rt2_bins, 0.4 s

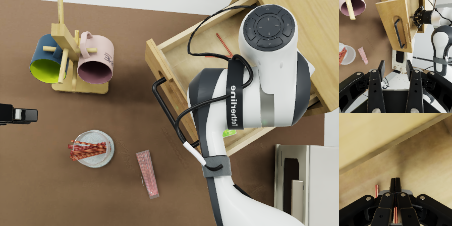R 751 -418 247, 9 -34 -94, -99 -11 -6, 3. L 593 57 397, 5 -86 -50, 3 -50 86, 44. Camera 553 -140 1010, 10 -8 -99, 5 -99 9

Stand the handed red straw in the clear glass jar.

0 103 132 166 142 131 127 255 128 128 128 128 128 128 126
